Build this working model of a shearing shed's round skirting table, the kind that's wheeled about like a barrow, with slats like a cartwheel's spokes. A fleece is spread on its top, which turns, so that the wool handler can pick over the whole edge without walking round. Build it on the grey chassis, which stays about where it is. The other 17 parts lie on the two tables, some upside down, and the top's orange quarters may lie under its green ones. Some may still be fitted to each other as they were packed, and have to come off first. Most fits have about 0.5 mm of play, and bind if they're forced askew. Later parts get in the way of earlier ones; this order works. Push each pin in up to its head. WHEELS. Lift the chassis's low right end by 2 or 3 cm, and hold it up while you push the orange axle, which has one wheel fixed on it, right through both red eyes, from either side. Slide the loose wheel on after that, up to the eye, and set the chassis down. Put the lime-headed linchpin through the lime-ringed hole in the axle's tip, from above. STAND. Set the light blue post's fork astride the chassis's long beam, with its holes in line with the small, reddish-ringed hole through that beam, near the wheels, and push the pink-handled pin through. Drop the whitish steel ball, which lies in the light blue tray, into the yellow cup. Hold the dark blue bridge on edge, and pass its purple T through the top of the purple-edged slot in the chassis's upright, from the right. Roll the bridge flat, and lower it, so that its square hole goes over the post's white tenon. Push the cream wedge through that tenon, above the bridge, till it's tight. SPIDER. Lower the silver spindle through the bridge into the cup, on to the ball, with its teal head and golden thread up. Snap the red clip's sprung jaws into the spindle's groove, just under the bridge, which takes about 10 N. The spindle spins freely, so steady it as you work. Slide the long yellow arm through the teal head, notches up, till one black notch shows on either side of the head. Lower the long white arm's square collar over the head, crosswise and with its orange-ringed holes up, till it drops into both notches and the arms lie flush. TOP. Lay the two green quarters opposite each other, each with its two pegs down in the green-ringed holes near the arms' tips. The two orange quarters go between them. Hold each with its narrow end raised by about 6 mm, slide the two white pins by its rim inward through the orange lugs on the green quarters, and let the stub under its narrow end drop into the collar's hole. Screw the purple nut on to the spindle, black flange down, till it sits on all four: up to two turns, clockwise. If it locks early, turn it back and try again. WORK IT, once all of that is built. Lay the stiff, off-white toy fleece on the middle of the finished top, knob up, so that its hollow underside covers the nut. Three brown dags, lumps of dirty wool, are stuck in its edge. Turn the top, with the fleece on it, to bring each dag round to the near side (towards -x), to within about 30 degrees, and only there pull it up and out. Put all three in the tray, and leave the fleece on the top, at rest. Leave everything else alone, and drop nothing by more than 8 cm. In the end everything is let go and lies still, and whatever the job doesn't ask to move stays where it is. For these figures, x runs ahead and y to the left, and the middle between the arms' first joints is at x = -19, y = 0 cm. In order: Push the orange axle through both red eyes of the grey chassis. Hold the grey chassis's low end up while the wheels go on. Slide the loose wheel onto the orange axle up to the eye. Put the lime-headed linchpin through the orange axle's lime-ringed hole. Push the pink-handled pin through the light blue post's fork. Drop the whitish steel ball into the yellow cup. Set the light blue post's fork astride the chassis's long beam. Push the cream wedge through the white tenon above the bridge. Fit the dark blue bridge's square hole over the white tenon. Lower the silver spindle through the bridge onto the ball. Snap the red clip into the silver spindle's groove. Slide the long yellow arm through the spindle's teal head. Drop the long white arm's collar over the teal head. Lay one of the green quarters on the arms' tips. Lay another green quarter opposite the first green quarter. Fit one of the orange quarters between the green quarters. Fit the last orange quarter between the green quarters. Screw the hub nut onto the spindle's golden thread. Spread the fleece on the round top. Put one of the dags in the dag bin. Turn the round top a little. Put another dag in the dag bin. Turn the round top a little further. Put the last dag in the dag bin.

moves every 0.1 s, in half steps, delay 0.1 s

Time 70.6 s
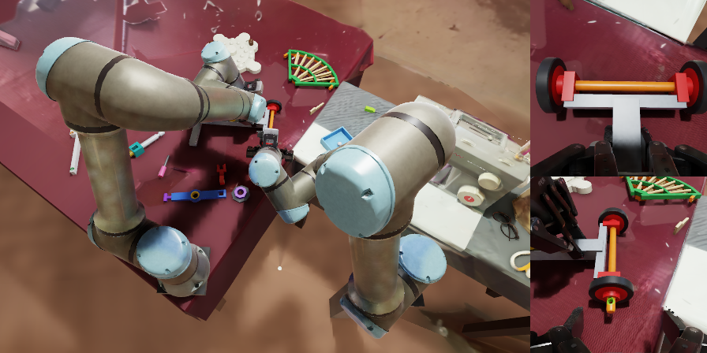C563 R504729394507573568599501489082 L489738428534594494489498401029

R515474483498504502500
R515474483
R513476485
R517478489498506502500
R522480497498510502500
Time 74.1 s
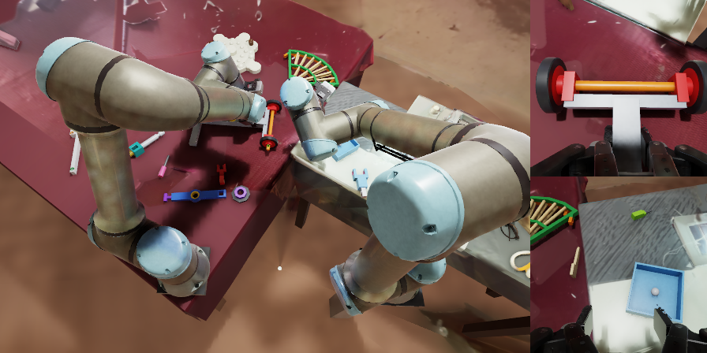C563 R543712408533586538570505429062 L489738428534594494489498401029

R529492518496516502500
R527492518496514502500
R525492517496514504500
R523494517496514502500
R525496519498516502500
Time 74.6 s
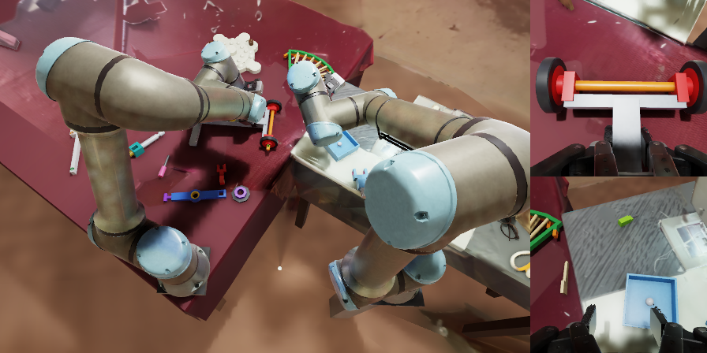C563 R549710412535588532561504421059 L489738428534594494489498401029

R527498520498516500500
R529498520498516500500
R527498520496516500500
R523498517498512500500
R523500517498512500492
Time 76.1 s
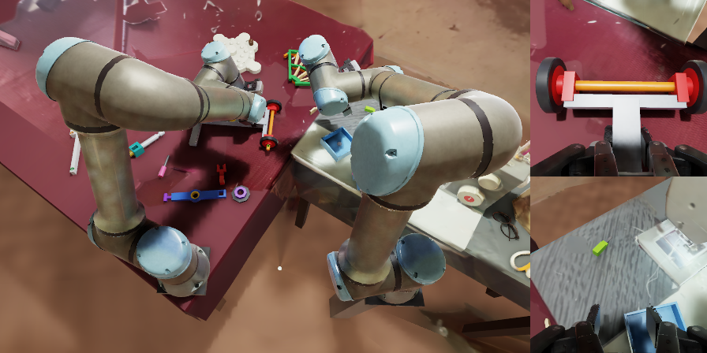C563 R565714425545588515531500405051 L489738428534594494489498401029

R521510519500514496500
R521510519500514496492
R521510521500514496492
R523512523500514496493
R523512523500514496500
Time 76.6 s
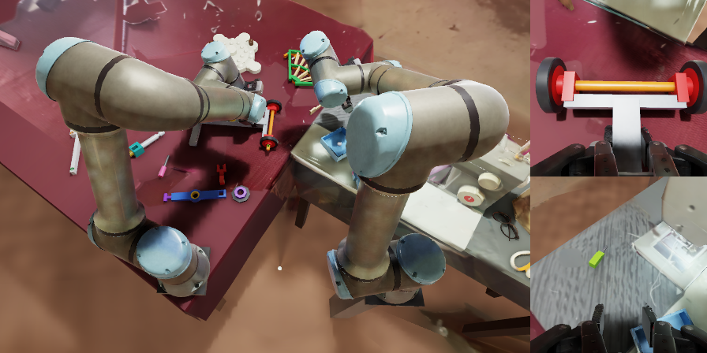C563 R570716429549587510521499402043 L489738428534594494489498401029

R523512521502516496500
R519510521500514496500
R521510521500514496500
R521510521500514496500
R523512521500516496500
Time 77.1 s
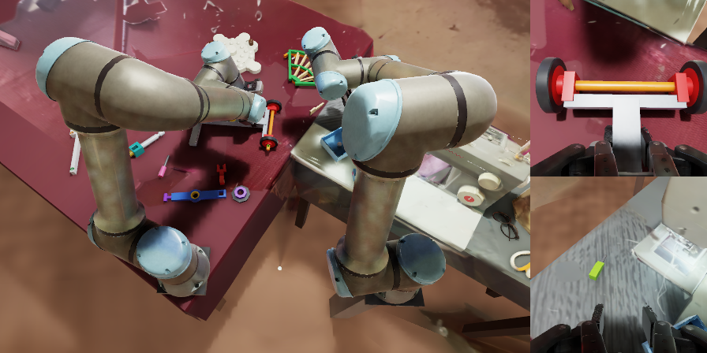C563 R574719433552585504510499400043 L489738428534594494489498401029

R521512521500516496500
R523512523500516496500
R521510521502514496500
R521510521500514496492
R521510519500514496492
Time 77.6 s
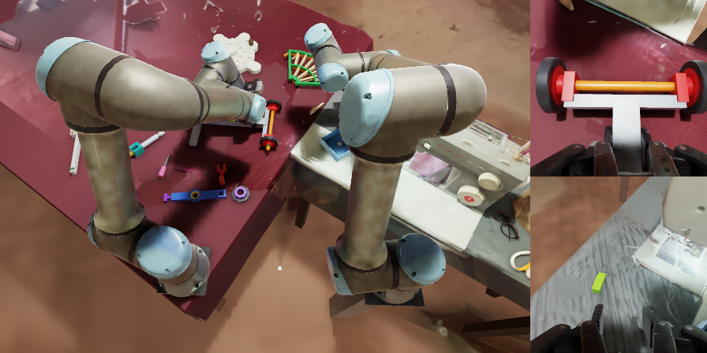C563 R579722438555584498498499400043 L489738428534594494489498401029

R521512521500514496493
R519510519500512496500
R517510517500512498500
R517508515500512498500
R515508513500510498500
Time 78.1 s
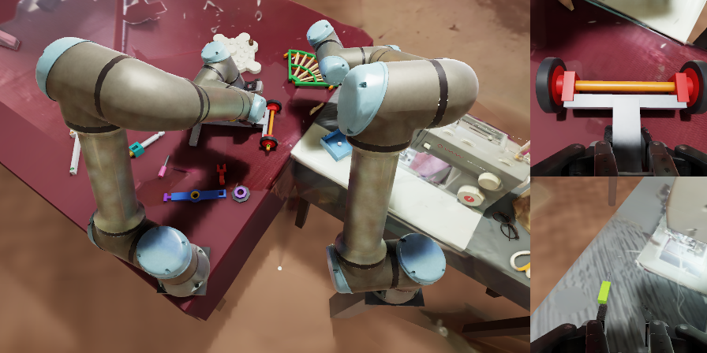C563 R583724442556582492488499401035 L489738428534594494489498401029

R511504511500508498500
R509504510500506498500
R509506512500506498500
R509508512500506498500
R507506512500506498500
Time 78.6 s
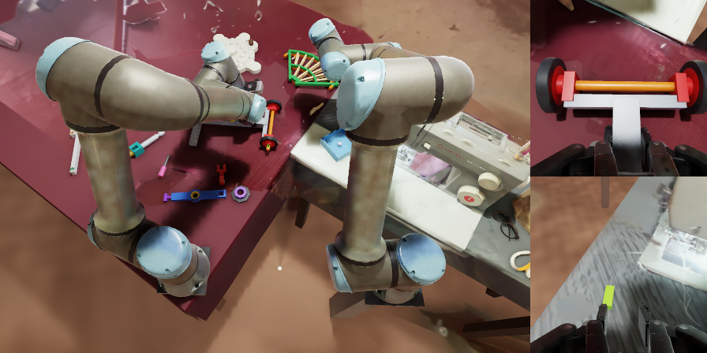C563 R585726444557581489482499402035 L489738428534594494489498401029

R507504510
R504504508500504498500
R506504508
R504502508500504498500
R504502508500504500500
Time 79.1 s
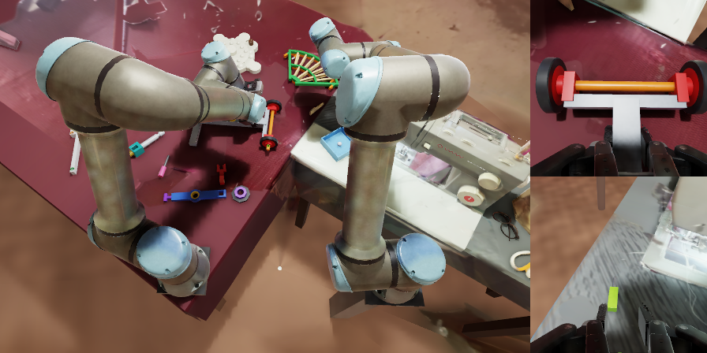C563 R586727446558581487479499402035 L489738428534594494489498401029

R504502506
R504504504500504500500
R502502504
R502502506
R504502506500502498500
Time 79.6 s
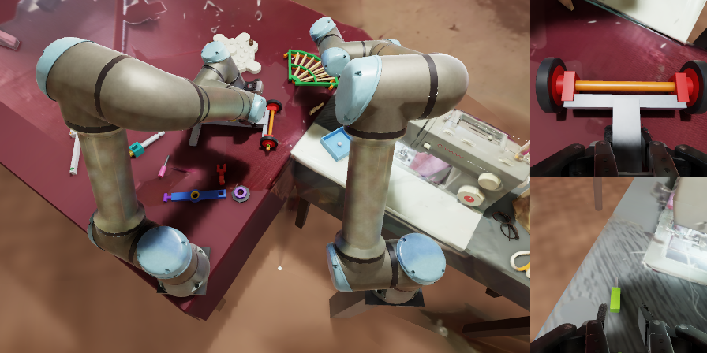C563 R587728447557581485477499403035 L489738428534594494489498401029

R504502506
R504502506502504498500
R502502506
R504502506
R504502506500502500500
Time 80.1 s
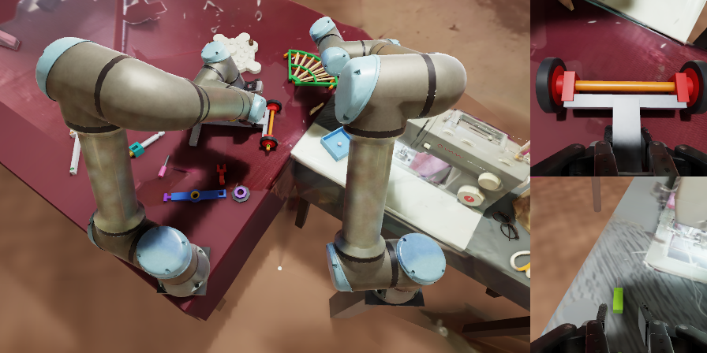C563 R587729448558580485475500403035 L489738428534594494489498401029

R504500506
hold
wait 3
R506508500
R510516497
R516524495
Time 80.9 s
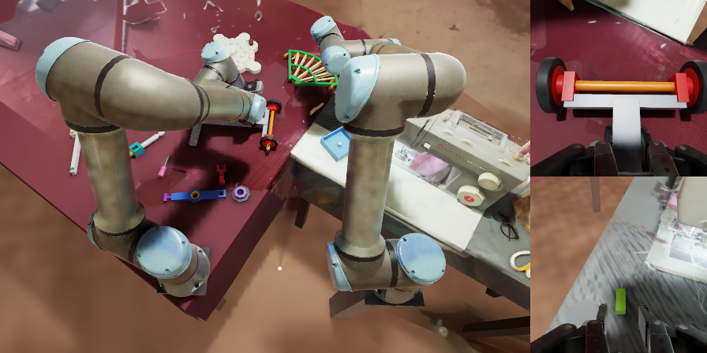C563 R588729449558580484474500403035 L489738428534594494489498401029

R520526495500502500500
R522528495
R520528495
R512520495
R514520497
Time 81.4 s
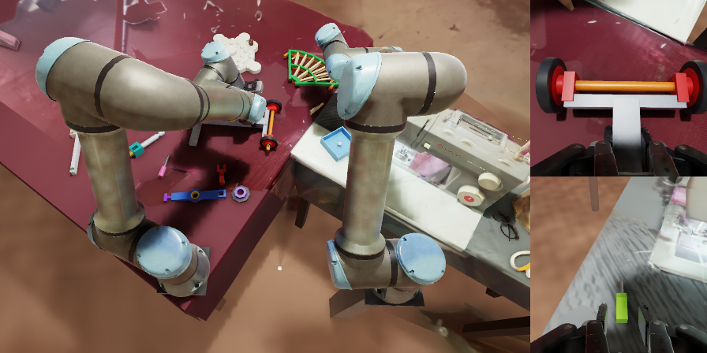C563 R592735448557580484473500404035 L489738428534594494489498401029

R516522495
R520528495
R514518495
R512516497
R514518495
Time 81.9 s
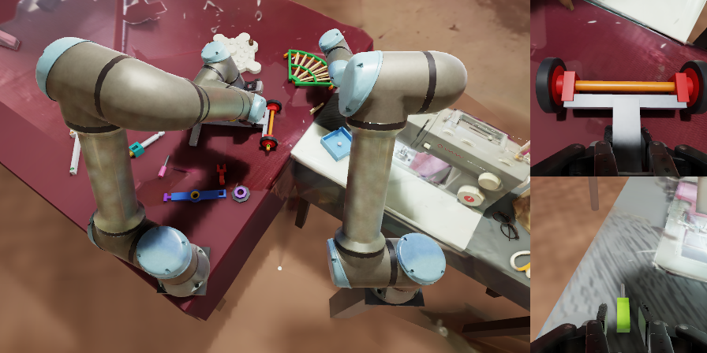C563 R595739447557580484473500404035 L489738428534594494489498401029

R512518495
R510512495
R502504498
hold
R500500500500500500465
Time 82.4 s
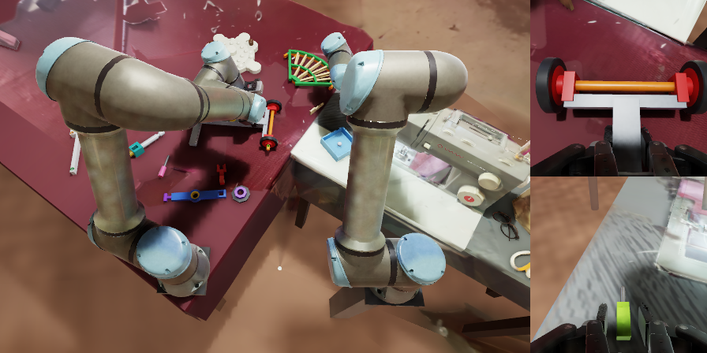C563 R597742447557580484473500404035 L489738428534594494489498401029

R500500500500500500465
R500500500500500500466
R500500500500500500483
R500500500500500500486
R500500500500500500486
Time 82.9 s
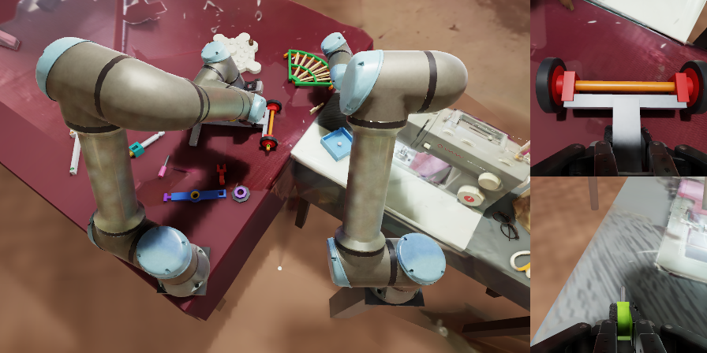C563 R597742447557580484473500404014 L489738428534594494489498401029

R500500500500500500486
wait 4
R500496500
R500492500
R500480500
R500470502
R500462502
R500464502
R500462502
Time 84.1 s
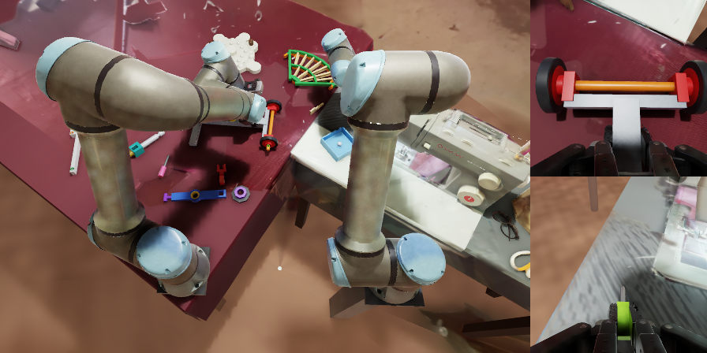C563 R597738446557580483473499404014 L489738428534594494489498401029

R500462502
R500462502
R500466502
R500468502
R500466500
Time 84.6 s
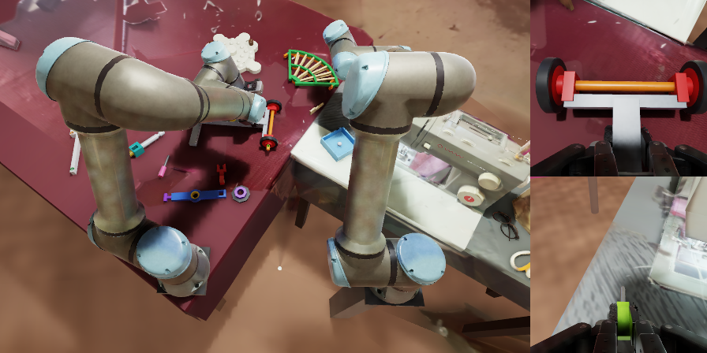C563 R597731446557580483473499404014 L489738428534594494489498401029

R500476500
R500486502
R500496502
hold
hold
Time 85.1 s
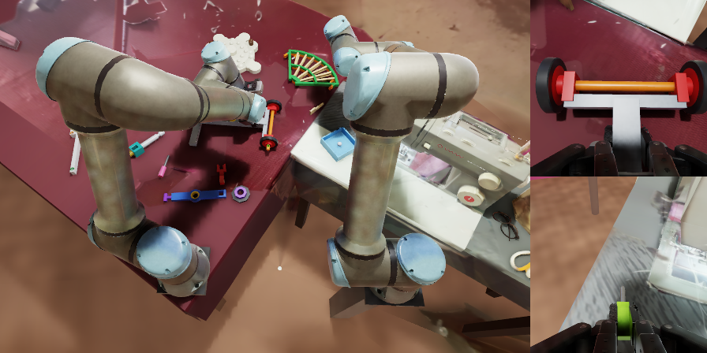C563 R597727447557580484473500404014 L489738428534594494489498401029

hold
R496496500502500500490
R488492497506502498490
R472486494514506497490
R457478486520510497490
R443472483528512498490
R430466476534514498490
R420462471540516498490
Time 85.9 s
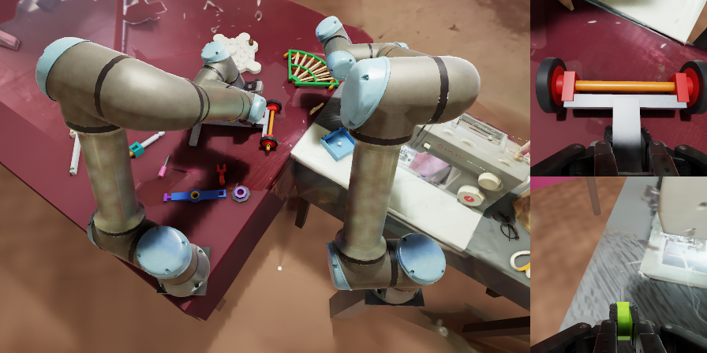C563 R589723444558581491467513406014 L489738428534594494489498401029

R412458463544518499490
R407456455546520503490
R403452446551522507490
R402452438553524511490
R402452430555524515490
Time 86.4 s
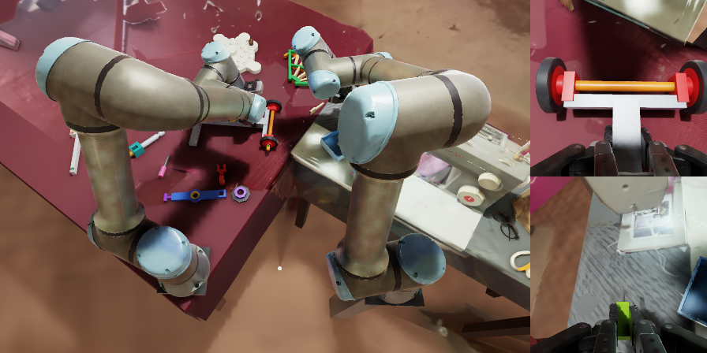C563 R569713434557582511453543423014 L489738428534594494489498401029

R403454424555524519490
R407454417555526523490
R413458413556526527490
R420460409554526529490
R426464406550524533490
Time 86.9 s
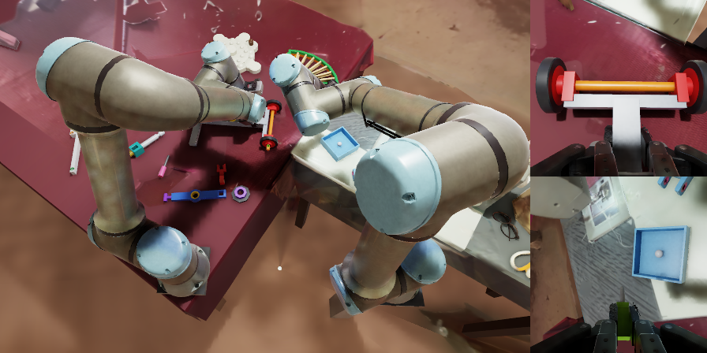C563 R549703416548580536432560458014 L489738428534594494489498401029

R434466404546524535490
R442470405544522539490
R450474407540520540490
R459478412536518540490
R465482418530518538490
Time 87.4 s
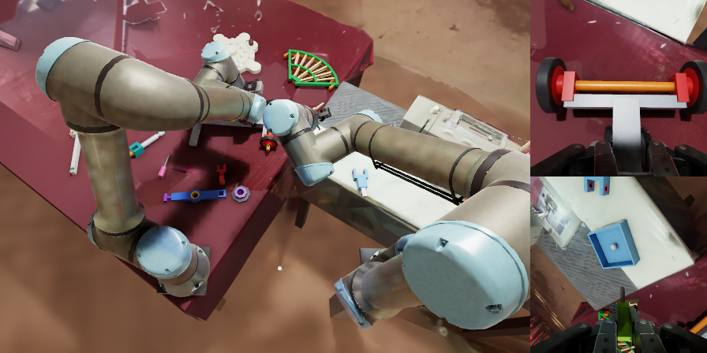C563 R535697395534576556412546491014 L489738428534594494489498401029

R472486426526516537490
R478488433522514533490
R483492443518510529490
R487494455515508523490
R492496466511506517490
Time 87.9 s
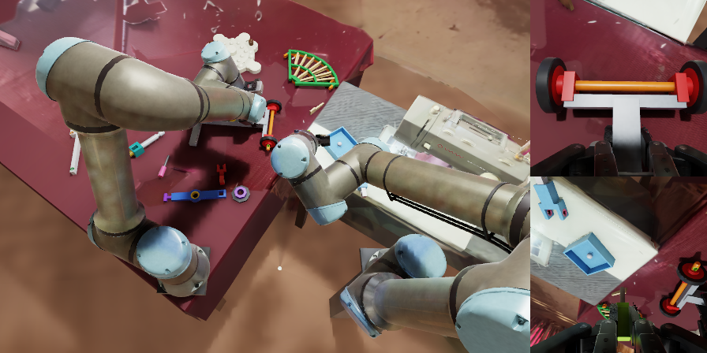C563 R530694380521571567403522508014 L489738428534594494489498401029

R497498480507504510490
R499498490
R500500498
hold
hold
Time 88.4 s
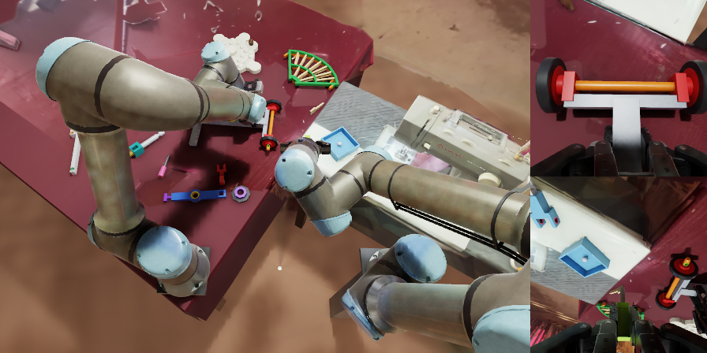C563 R529693376518570569402515511014 L489738428534594494489498401029

hold
R494506506
R479520525
R461542550
R444564571
R439586582
R441598580
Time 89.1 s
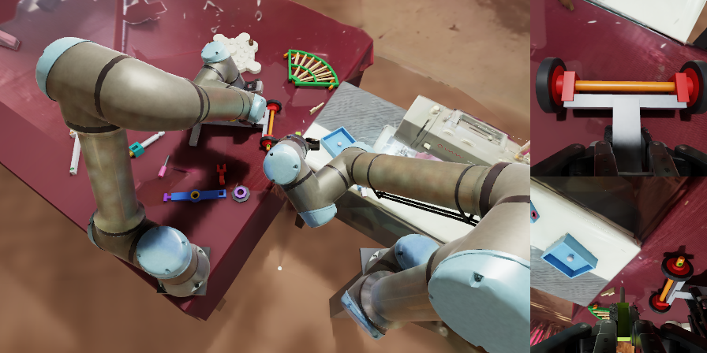C563 R520704387518570569402515511014 L489738428534594494489498401029

R448602571
R461590554
R476564535
R491530517
R496506506
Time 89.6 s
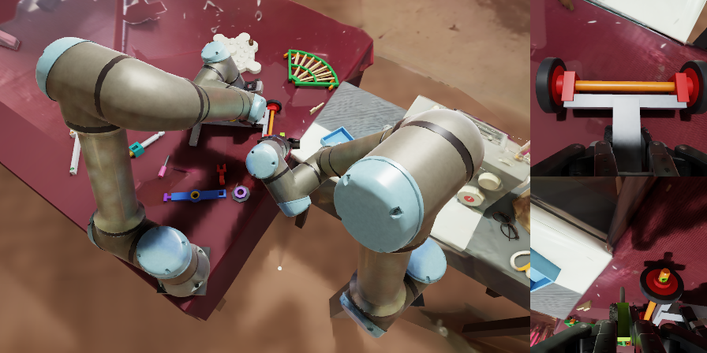C563 R513721398519570569402515511014 L489738428534594494489498401029

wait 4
R494500502
R490502503
R482506503
R476508503
R478506503
